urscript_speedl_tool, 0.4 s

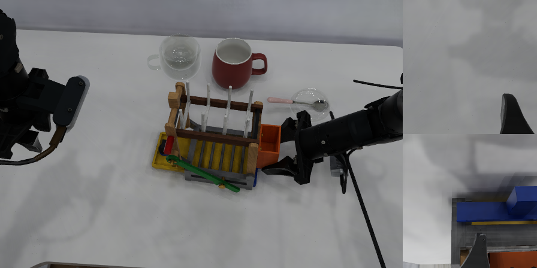R 134 641 358, -71 69 11, -16 -1 -99, 60. L -255 505 315, -5 100 0, -14 0 -99, 29. Camera 694, 0 84 54, 100 0 0

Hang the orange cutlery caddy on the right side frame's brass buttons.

speedl(in_tool([0.008, -0.002, 0.004, 0.01, -0.06, -0.02]), a=5) # right
rq_move(207) # right
speedl(in_tool([0.000, 0.000, 0.000, 0.00, 0.00, 0.00]), a=5) # left
rq_move(179) # left
